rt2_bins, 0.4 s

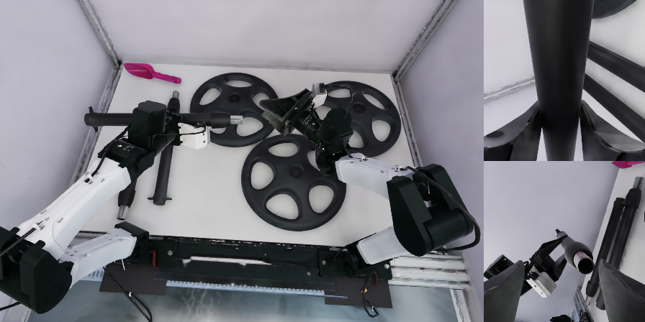R 354 -34 247, 64 76 9, 28 -12 -95, 76. L 334 241 197, 81 -17 -57, -58 -4 -81, 37. Camera -107 9 825, 46 2 -89, 6 -100 0

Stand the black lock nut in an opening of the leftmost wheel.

0 128 128 129 128 128 128 39 131 125 140 125 118 128 255
